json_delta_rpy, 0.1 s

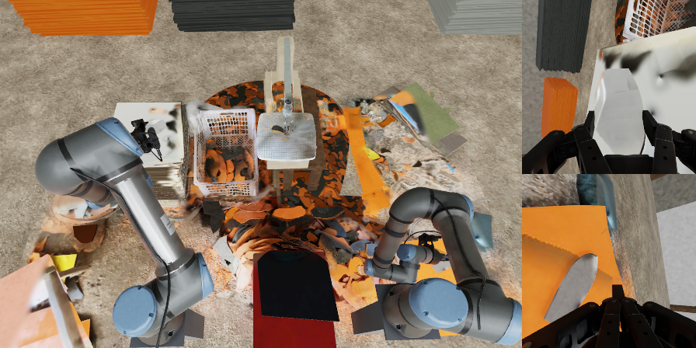R 259 -823 -429, 1 -87 -49, -24 -48 84, 0. L 738 534 18, 83 -2 -56, -55 -19 -81, 60. Camera -94 46 1073, 49 1 -87, -2 -100 -2

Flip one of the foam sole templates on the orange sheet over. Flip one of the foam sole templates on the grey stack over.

{"right": {"position": {"x": -1.7, "y": 0.9, "z": -1.6}, "rotation": {"roll": 0.8, "pitch": -1.7, "yaw": -0.6}, "grip": 0.46}, "left": {"position": {"x": 2.5, "y": -0.1, "z": 1.7}, "rotation": {"roll": 3.1, "pitch": -0.4, "yaw": -2.2}, "grip": 0.22}}
